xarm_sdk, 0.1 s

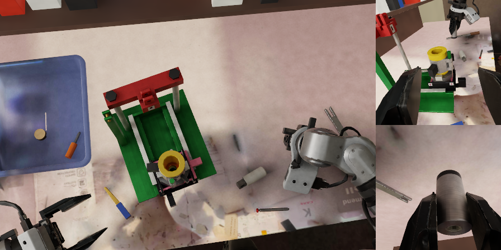R 286 -211 87, 30 -6 -95, 30 95 4, 28. L 169 174 186, 39 -92 -7, -91 -38 -17, 55. Camera 107 22 899, 27 -3 -96, -9 -100 0
right.set_servo_cartesian([285.8, -210.5, 87.0, 177.7, 17.5, 161.9])
right.set_gripper_position(297)
left.set_servo_cartesian([169.3, 173.9, 186.5, -113.2, -79.1, -133.9])
left.set_gripper_position(590)

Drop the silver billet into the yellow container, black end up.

right.set_servo_cartesian([273.9, -175.2, 132.0, 165.1, 17.8, 149.6])
right.set_gripper_position(0)
left.set_servo_cartesian([210.3, 163.3, 168.8, -116.3, -70.3, -138.0])
left.set_gripper_position(574)
